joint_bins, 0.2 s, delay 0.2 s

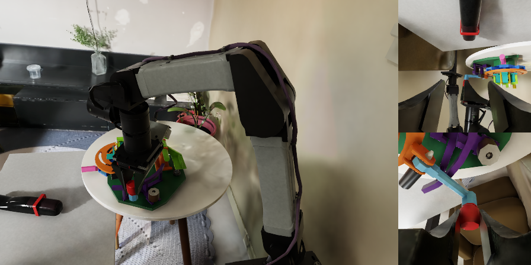R joints 51 110 89 -69 6 84, 207 -21 94, 7 -7 -100, -53 -85 2, 25. L joints 15 116 91 -83 23 -52, 311 299 115, -15 -45 -88, 95 -32 0, 60. Camera -269 -20 560, 80 -24 -55, -21 -97 11

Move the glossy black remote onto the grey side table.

130 133 135 125 128 130 0 128 128 128 128 128 128 177
